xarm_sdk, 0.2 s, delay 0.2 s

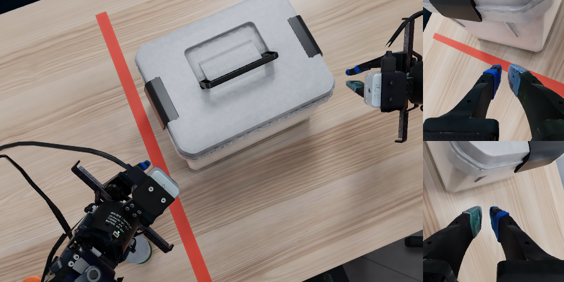R 329 -304 102, 57 52 -64, 82 -30 49, 8. L 312 15 98, 59 -56 -58, -81 -42 -42, 9. Camera 134 -7 817, 25 -10 -96, -37 -93 0
right.set_servo_cartesian([329.4, -303.7, 102.2, 142.4, -36.6, 94.8])
right.set_gripper_position(77)
left.set_servo_cartesian([312.3, 14.7, 97.7, -144.4, -44.4, -89.2])
left.set_gripper_position(81)

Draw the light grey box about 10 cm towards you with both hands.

right.set_servo_cartesian([335.5, -290.1, 94.0, 142.4, -36.6, 94.7])
right.set_gripper_position(72)
left.set_servo_cartesian([318.4, -1.8, 90.4, -144.2, -44.7, -89.5])
left.set_gripper_position(85)
